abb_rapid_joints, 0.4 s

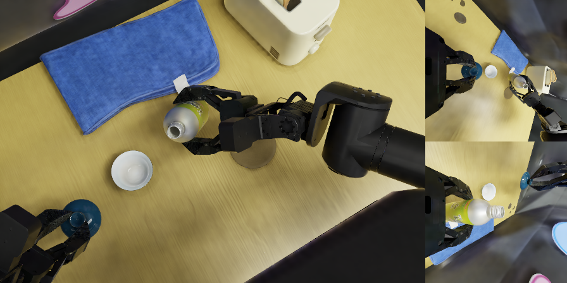R joints -1 -30 38 -93 16 3 20, 401 -17 118, 51 68 -53, 85 -31 43, 66. L joints 27 32 4 -132 -18 43 -63, 305 218 186, 29 -49 -82, -87 -50 0, 27. Camera 165 31 993, 19 -10 -98, -47 -88 0
T_ROB_R: MoveAbsJ [-0.8,-29.7,38.1,-93.5,15.9,2.6,20.0], vmax, fine, tool0;
T_ROB_R: g_MoveTo 65.8;
T_ROB_L: MoveAbsJ [26.9,32.5,3.8,-132.4,-18.2,43.1,-62.9], vmax, fine, tool0;
T_ROB_L: g_MoveTo 26.5;

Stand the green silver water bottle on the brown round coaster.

T_ROB_R: MoveAbsJ [7.9,-36.4,31.6,-93.9,3.1,-5.8,22.2], vmax, fine, tool0;
T_ROB_R: g_MoveTo 54.6;
T_ROB_L: g_MoveTo 17.3;
